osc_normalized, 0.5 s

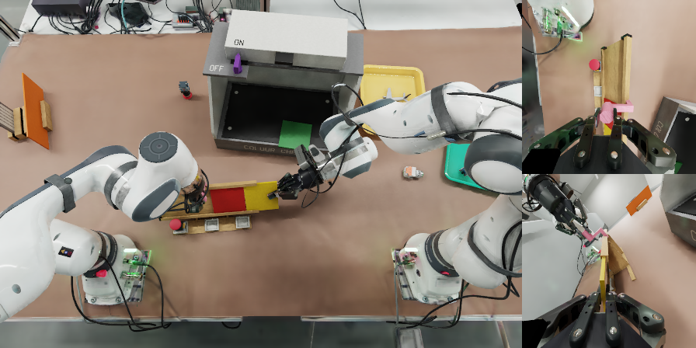R 183 -11 107, -34 87 -36, 78 5 -62, 7. L 150 204 208, 0 -1 -100, 100 8 -1, 26. Camera -88 16 1042, 35 1 -94, 0 -100 -1

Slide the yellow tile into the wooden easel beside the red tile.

[-0.001, 0.000, 0.003, -0.003, -0.003, -0.003, 1.00, 0.000, 0.000, 0.000, 0.000, 0.000, 0.000, 0.99]
